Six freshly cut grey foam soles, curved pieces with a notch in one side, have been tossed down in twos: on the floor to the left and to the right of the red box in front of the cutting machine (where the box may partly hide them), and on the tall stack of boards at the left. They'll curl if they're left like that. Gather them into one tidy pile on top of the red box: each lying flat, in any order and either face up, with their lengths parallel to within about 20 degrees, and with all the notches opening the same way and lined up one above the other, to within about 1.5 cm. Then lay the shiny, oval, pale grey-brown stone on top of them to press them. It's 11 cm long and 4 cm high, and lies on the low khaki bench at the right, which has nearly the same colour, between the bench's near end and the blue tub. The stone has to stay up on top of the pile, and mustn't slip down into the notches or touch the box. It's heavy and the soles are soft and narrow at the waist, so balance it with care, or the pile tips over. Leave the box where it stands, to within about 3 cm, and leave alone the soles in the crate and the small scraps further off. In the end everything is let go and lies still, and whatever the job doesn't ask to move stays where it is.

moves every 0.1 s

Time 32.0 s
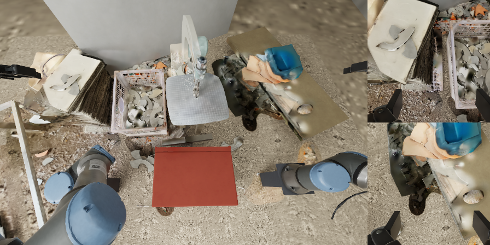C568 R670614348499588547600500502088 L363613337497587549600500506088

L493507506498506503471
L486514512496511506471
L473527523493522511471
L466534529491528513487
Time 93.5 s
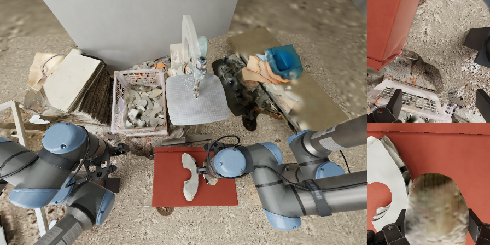C568 R534682260500600500600500505072 L432664273500600500408500462088

R452516498500501500490
R451522498
R460524499
R476526499
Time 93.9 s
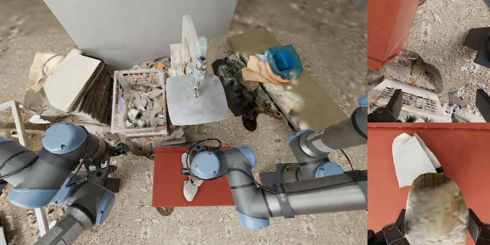C568 R520688259500600500600500504072 L432664273500600500408500462088

R485524500
R495519500
R498515501
R501512501
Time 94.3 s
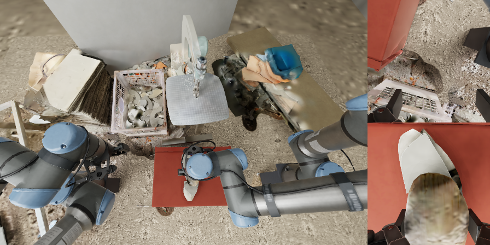C568 R516696259500600500600500504072 L432664273500600500408500462088

R501512501
R501508500
R501504500
hold
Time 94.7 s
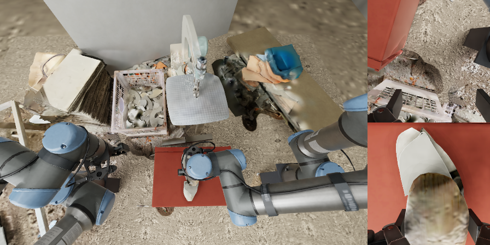C568 R516698259500600500600500504072 L432664273500600500408500462088

hold
hold
hold
R500501500500501500516
R500500500500501500516
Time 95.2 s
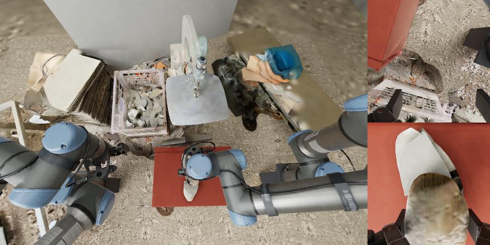C568 R516698259500600500600500504074 L432664273500600500408500462088

R500500500500501500516
R500500500500500499512
hold
hold
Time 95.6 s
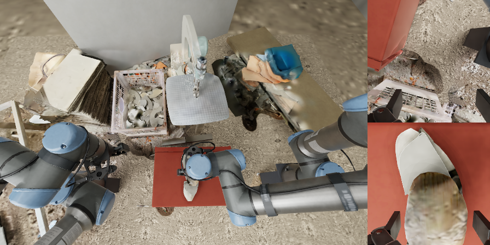C568 R516698259501600500600499504088 L432664273500600500408500462088

R500493500
R500486500
R500475500
R499470500
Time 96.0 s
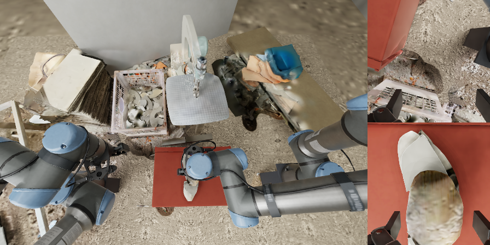C568 R516693259501600500600499504088 L432664273500600500408500462088

R501455501
R504445501
R522440506
R538444509
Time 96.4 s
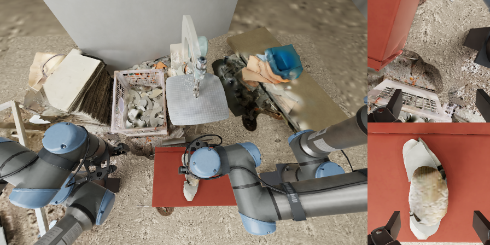C568 R520675260501600500600499503088 L432664273500600500408500462088

R558462514
R567479516
R574493518
R574494518
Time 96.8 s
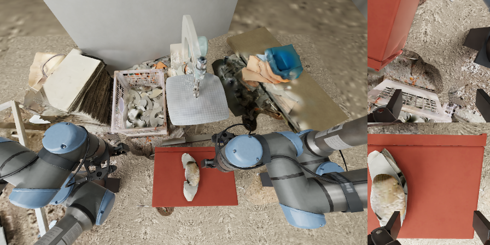C568 R544667266500600500600500503088 L432664273500600500408500462088

R574495518
R573496518
R574496517
R574496517
